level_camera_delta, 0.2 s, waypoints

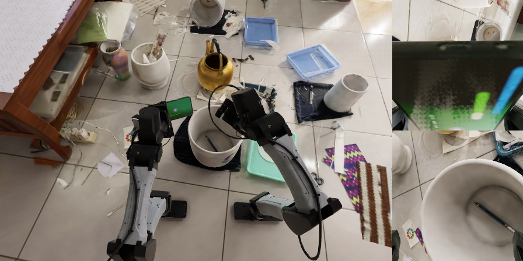R 114 647 404, -20 76 62, 79 50 -35, 97. L -123 655 426, 11 48 87, -13 -86 49, 80. Camera 971, -1 88 47, 100 2 0

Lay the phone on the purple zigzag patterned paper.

R528480492509543541501 L552493516501513500459
